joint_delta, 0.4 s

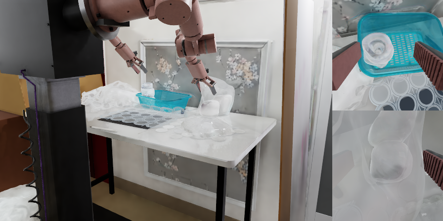R joints -34 96 86 -52 -14 79 43, 648 -220 123, 53 -19 -83, -34 -94 -1, 81. L joints -131 -90 121 -92 -11 82 -38, 631 184 207, 60 -28 -75, -30 -95 12, 67. Camera -573 -794 358, 80 55 -24, 56 -83 -1

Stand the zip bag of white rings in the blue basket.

R494501503521498472501501 L500500500500500500500501
